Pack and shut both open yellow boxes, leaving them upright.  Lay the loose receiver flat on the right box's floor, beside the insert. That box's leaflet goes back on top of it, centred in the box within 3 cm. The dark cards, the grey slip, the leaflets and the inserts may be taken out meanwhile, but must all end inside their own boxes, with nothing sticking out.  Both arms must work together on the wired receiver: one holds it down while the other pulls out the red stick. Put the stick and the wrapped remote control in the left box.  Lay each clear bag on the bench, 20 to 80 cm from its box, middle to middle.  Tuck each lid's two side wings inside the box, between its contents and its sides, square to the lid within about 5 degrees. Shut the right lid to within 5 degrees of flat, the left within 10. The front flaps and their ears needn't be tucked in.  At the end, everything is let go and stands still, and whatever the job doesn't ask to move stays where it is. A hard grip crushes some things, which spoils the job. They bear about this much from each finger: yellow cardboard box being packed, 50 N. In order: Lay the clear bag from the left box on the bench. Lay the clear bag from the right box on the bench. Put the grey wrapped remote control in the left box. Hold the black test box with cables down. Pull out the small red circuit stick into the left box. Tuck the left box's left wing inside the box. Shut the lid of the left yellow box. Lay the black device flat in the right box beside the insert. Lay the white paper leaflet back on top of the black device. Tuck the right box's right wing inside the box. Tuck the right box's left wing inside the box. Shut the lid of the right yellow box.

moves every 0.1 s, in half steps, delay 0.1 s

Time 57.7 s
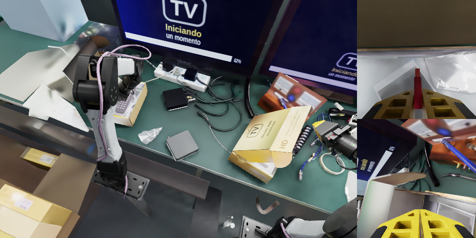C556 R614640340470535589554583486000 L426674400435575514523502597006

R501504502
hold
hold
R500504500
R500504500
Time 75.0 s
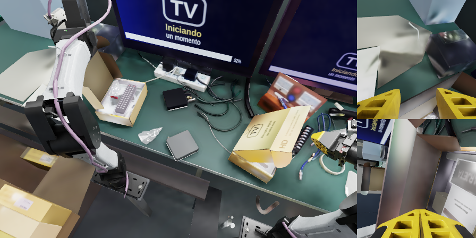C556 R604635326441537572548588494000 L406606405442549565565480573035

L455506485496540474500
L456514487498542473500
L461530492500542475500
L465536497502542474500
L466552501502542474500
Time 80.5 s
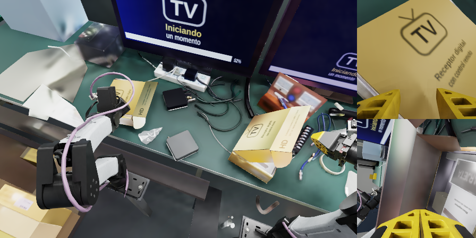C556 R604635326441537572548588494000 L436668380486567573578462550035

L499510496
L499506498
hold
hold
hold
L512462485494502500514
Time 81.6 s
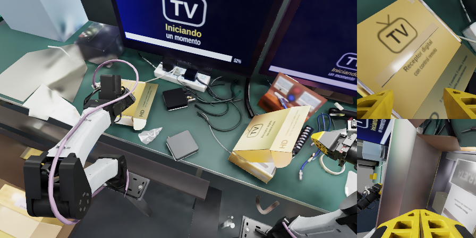C556 R604635326441537572548588494000 L445656379492572569581464547049

L557520456451502497500
L548496467465500497500
L558492472465502497500
L560500465461502496500
L553502470465502497500
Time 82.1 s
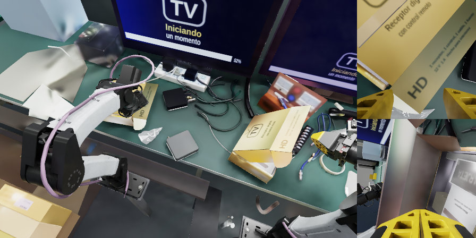C556 R604635326441537572548588494000 L458660374496588548582476551049

L560508465463504496500
L567510461460504494500
L565508466464506493500
L568514465461506492500
L567518461460506492500
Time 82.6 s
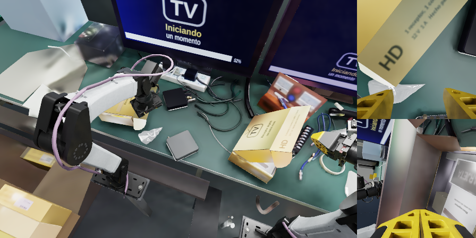C556 R604635326441537572548588494000 L471663371499596528585486551049

L564516464462506494500
L567524461460506492500
L563524460460506492500
L561526463461506492500
L542514467470504493500
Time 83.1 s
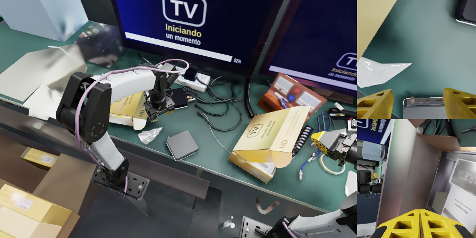C556 R604635326441537572548588494000 L484669367502600507587495548049

L534508470475502494500
L531504473477502495500
L532506475475502496500
L527508474476502497500
L522504478480502496500
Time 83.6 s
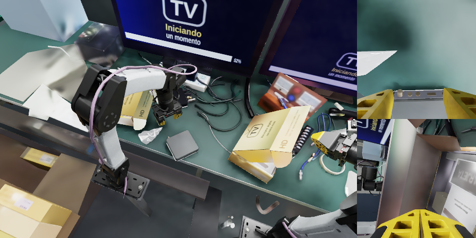C556 R604635326441537572548588494000 L491674365505600496588498547049

L520500477482502497500
L518498477482502497500
L518498477482502497500
L516500478483502499500
L511498477483502499500
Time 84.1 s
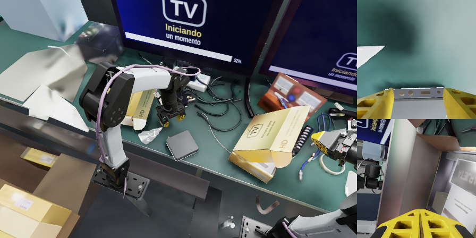C556 R604635326441537572548588494000 L494676364507599490589499546049

L508494480485500501500
L504490482487500500500
L503488482490500501500
L500490481490500501500
L500490481490500501500
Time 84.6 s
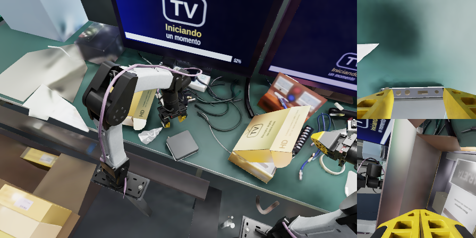C556 R604635326441537572548588494000 L496677364507599488589499545049

L499492484490500501500
L498494488492500501500
L497498492
L496500495
hold
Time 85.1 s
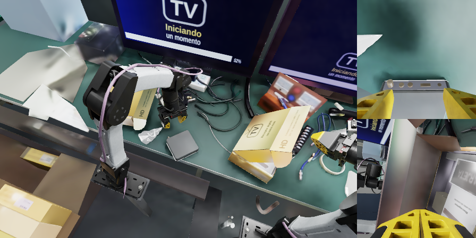C556 R604635326441537572548588494000 L495676362506598484589502545049

hold
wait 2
L503526501
L506550498
L507564496
L506564494
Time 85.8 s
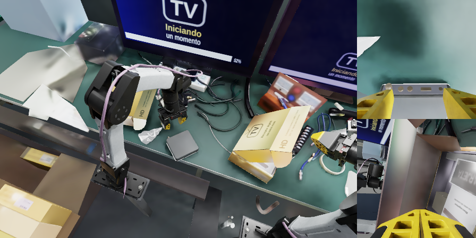C556 R604635326441537572548588494000 L495679361506598483589503545049

L508540499
L508520504505498496500
L509508497
L510506486
L514506472
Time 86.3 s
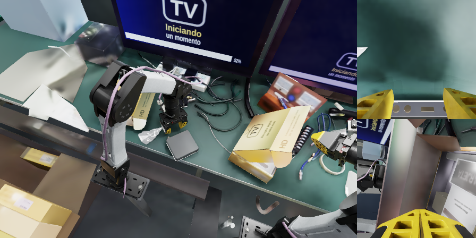C556 R604635326441537572548588494000 L496685361506598483589502545049

L516502467
L520496464
L519490468
L517488469
L515488470
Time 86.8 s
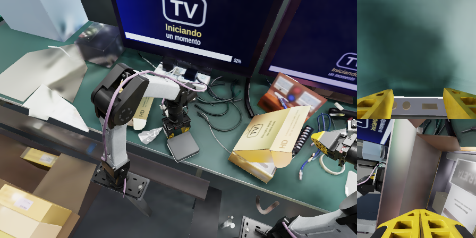C556 R604635326441537572548588494000 L499686355505598483590503544049

L510490478
L510492478
L509494476
L510492472
L511492471
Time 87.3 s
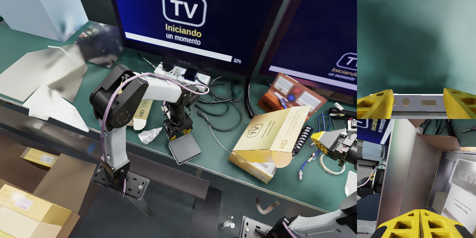C556 R604635326441537572548588494000 L501686353504599484589503545049

L510494472
L507496477
L506496479
L504496480
L504496480
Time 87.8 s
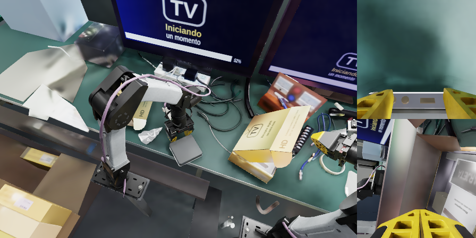C556 R604635326441537572548588494000 L502685351505599485589503545049

L504496480
L504496480
L503498482
L501498489
L500500494
hold
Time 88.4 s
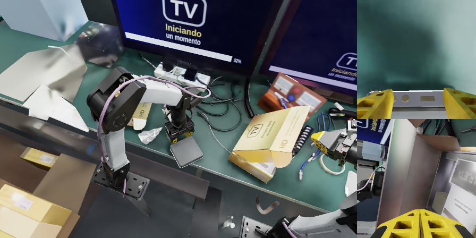C556 R604635326441537572548588494000 L502685349506599485589501545049

hold
L493484511498502501535
L485470524498502501535
L478442528503506501518
L476420535510510499500
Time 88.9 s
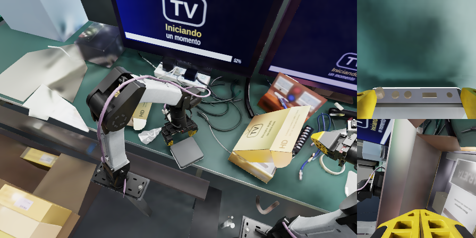C556 R604635326441537572548588494000 L502683348506598481589503545084

L478422535514510497500
L463426527519522494500
L446436522525532492500
L439436520528540491500
L437436521532546489500
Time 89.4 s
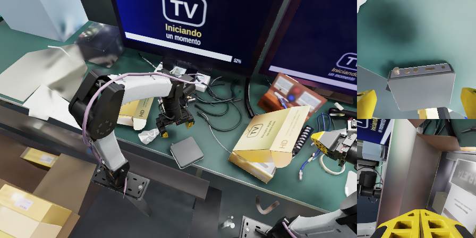C556 R604635326441537572548588494000 L498669350512598486593494537084

R485510520 L445440525532548489500
R469520540 L447442526533550491500
R456516552 L452444526533550491500
R455498561505502496500 L454442528535552491500
R463468561506506494500 L458446526533548491500
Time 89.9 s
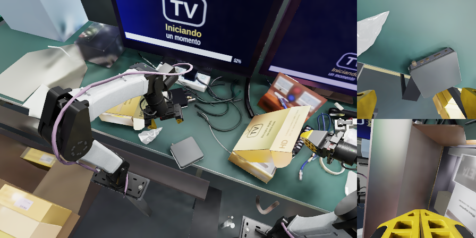C556 R598639330439538569546588492000 L488657351521598497597479510084

R463448559504508494500 L465448527531546492500
R466442551501508496500 L471452527527540493500
R459446549497510497500 L476450529529538492500
R454450551492510496500 L477446533531538492500
R450450552492510496500 L477444533532536489500
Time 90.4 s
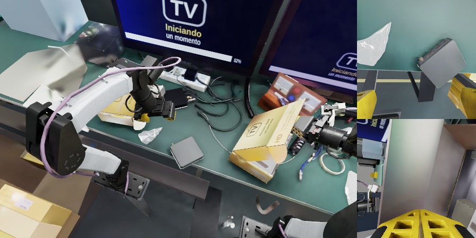C556 R587632338439540569546588490000 L482650351528596501595472485084

R447452556492512494500 L477442533532536489500
R446454560491514492500 L477442531532538489500
R446456560493514492500 L478442530533538491500
R445460563493516492500 L478440528533538491500
R445468563494516494500 L477440527533538491500
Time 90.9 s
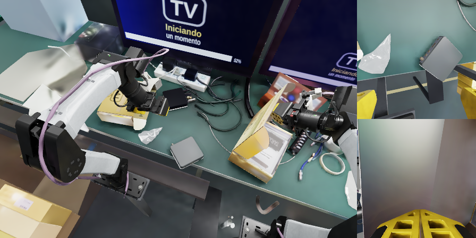C556 R572628346439548563547586479000 L478642353537593505588467465084

R446474564494516494500 L477442527530536490500
R445486569492516496500 L485456524527528493500
R445494569492518496500 L492470520522520497500
R444496567494516496500 L496480518517512501500
R444502567494516496500 L495482523515506501500
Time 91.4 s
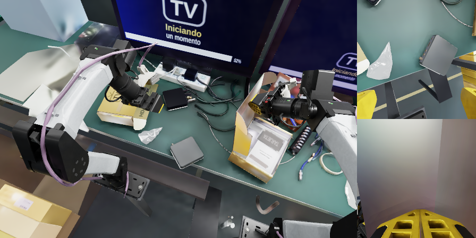C556 R557628353441557558548582468000 L476636353544590506579465449084

R445506569494516496500 L494482525515504501500
R444508567496516495500 L494482527517502501500
R444516565497516497500 L494484525515502501500
R445522563497516497500 L496492518511500501500
R447524562499514498500 L496496514507500502500
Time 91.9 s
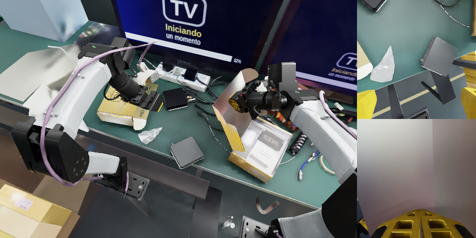C556 R543635361445565552548576456000 L475634355544589509577467446084

R449530563502514499500 L497500509
R453536562506512498500 L496500508
R455536561508512499500 L497500505
R459542560511510501500 L497502503
R461546559513508500500
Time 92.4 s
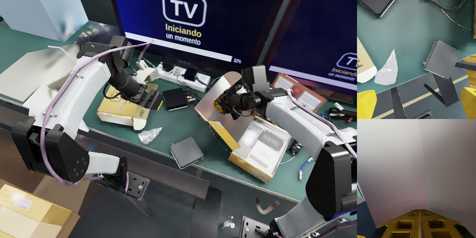C556 R533648366447571547548570447000 L475634356544589511577469444084

R471532552515508501500
R473542547517508501500
R475548544517506501500
R480538540515506499500
R494500527515506499500
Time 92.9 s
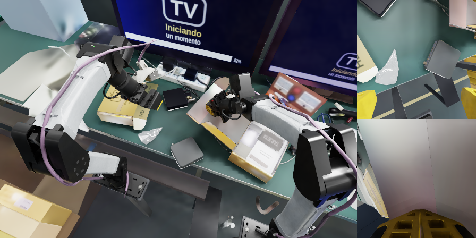C556 R528659371448571548547571447000 L475634356544589511577469445084

R505464515515506499500
R511444509515506501500
R511444509515506501500
R513440506515504501500
R512448504513504500500
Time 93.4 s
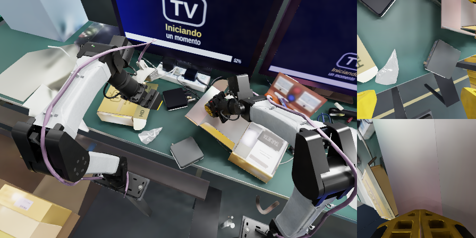C556 R528658371448570548547571448000 L475634357544589511577469445084

R512452504511504501500
R513452506513504500500
R513450508513504500500
R511448509515502499500
R511446509515502499500
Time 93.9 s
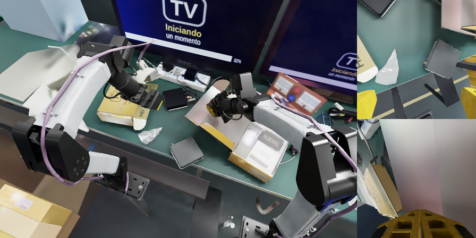C556 R529655369448571548547570446000 L475634357544589511577469445084

R510446511515502501500
R508448516517502501500
R504452520517502501500
R502454520517502501500
R501454521517500501500
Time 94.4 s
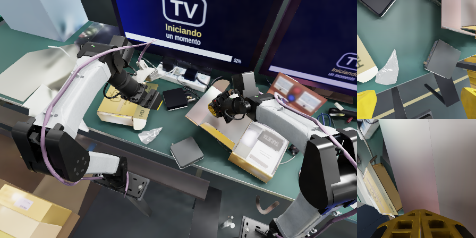C556 R530654367449572547547569445000 L475634357544589511577469445084

R501454523520500502500
R501456521517502501500
R501468516515502501500
R503482514511502501500
R501496510
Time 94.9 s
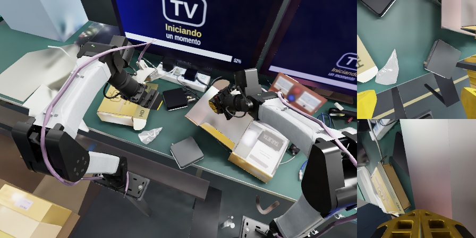C556 R530649369448568552546573450000 L475634357544589511577469445084

R501504504
R503506501
R502508499
R501508497
R501510497
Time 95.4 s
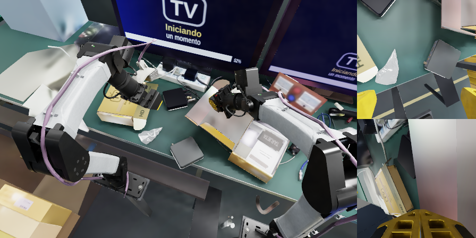C556 R530647370449567554546575452000 L475634356544589511577469445084

R501510497
R501510496
R501510496
R501510496
R501508496
R499506498
R499504498
hold
R500480481498502501540
R500456462501504502540
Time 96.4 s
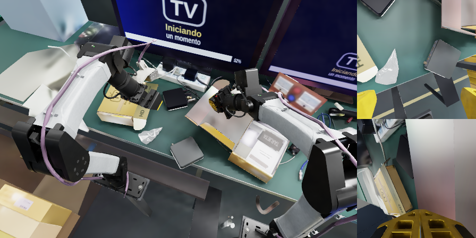C556 R530648370449567554546574451008 L475634356544589511577469445084

R500434443503506503540
R501438453503506503521
R490446444502506506513
R482466432499506504500
R480474414497508505500
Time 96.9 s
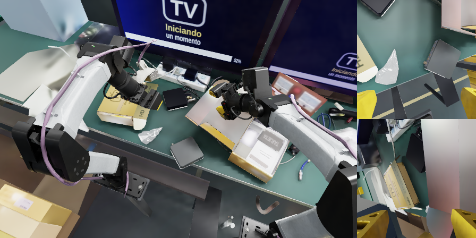C556 R531638363449563558543577454060 L475634356544589511577469445084

R475476411500510506500 L529504499
R474482414505514509500 L561508499
R472496416505516509500 L584510500
R481498449504514507500 L562506509504496501500
R481504462507514508500 L559506518506490500500
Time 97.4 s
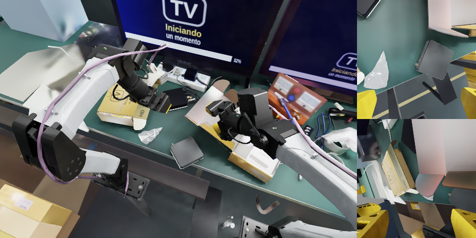C556 R526637343450562560540578453060 L484636354544590507575468442084

R479514463509516510500 L568506520508490499500
R470532442509514510500 L585508516508494499500
R477514461509512510500 L564506517508494499500
R482512477512516511500 L564504521508490499500
R481520481515518512500 L572500520510490499500
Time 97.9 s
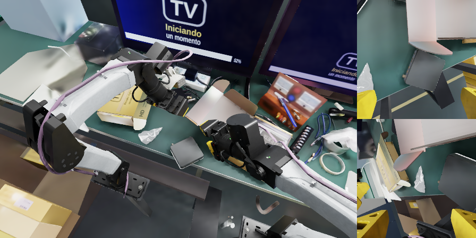C556 R522644332451560563537580453060 L496638354542590507576469442084

R475540464515516512500 L590502517510494499500
R482524477512512511500 L571492518511494494500
R485520488513514515500 L573486524513492494500
R483520493516516516500 L581484522513492494500
R476544478515514514500 L597488520513494494500
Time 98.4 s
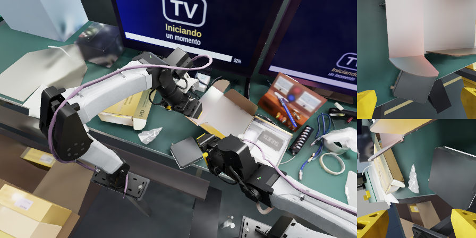C556 R519655325453556568533583455060 L508642353540591507577471443084

R480530485512512511500 L577490517512496492500
R482530491513512513500 L573490518512494492500
R482530496516514516500 L581488515512494492500
R480552484513512515500 L598492516513494494500
R485536488511512513500 L580490512510496492500
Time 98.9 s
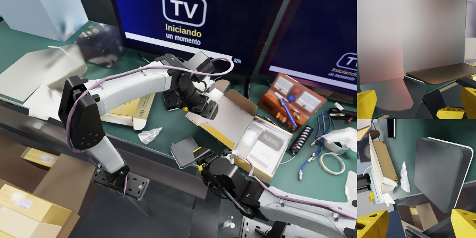C556 R516668319454552572531585458060 L523645353540591508577472443084

R483524493514512516500 L576492513510494492500
R476520497518514522500 L580492512510494492500
R476546485515512518500 L599496512512496492500
R484530490512510517500 L580496507510498492500
R487490504513510521500 L577500504510496492500
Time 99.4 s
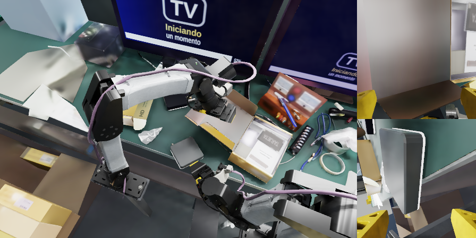C556 R515683313457551574531586459060 L537648352540591509577472442084

R484460516514510523500 L581498503510494492500
R487468511509508516500 L597502501511494490500
R493484504505506509500 L578500499510496491500
R494490502502504506500 L575506496510496492500
R496494501 L578506495510494492500
